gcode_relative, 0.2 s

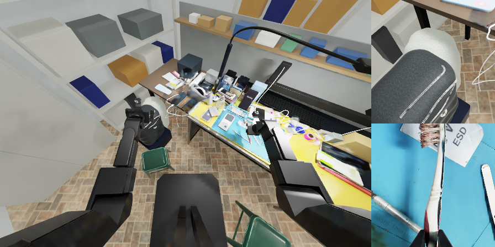R 511 -386 61, 26 -2 -96, -9 -100 0, 10. L 602 283 162, 84 12 -52, 3 -98 -17, 99. Base. Camera 220 27 675, 50 -1 -87, 0 -100 0

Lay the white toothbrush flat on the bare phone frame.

T1 G91 G1 X19.3 Y12.3 Z-0.6 A-0.9 B0.0 C-5.6 S3.5
